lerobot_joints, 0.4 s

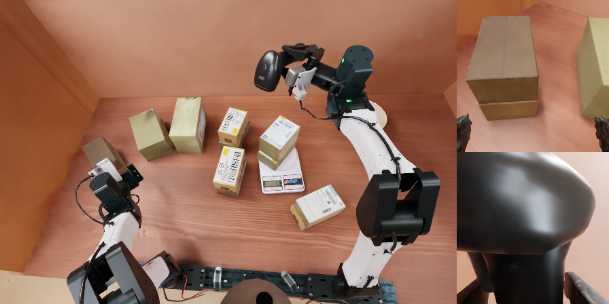R joints 6 112 97 22 -52 -68, 532 -66 393, 54 84 7, 20 -21 96, 55. L joints 36 71 23 23 0 0, 291 470 143, 73 55 -41, 60 -80 0, 91. Camera -3 3 822, 49 12 -86, 7 -99 -9
{"right_j1.pos": 6.1, "right_j2.pos": 112.4, "right_j3.pos": 96.9, "right_j4.pos": 22.1, "right_j5.pos": -51.5, "right_j6.pos": -68.1, "right_grip.pos": 60, "left_j1.pos": 36.3, "left_j2.pos": 71.1, "left_j3.pos": 23.4, "left_j4.pos": 23.3, "left_j5.pos": 0.1, "left_j6.pos": -0.1, "left_grip.pos": 100}

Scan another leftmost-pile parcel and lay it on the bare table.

{"right_j1.pos": 6.1, "right_j2.pos": 112.4, "right_j3.pos": 96.9, "right_j4.pos": 22.1, "right_j5.pos": -51.5, "right_j6.pos": -68.1, "right_grip.pos": 17, "left_j1.pos": 39.3, "left_j2.pos": 75.5, "left_j3.pos": 26.7, "left_j4.pos": 26.7, "left_j5.pos": -0.8, "left_j6.pos": -0.5, "left_grip.pos": 100}
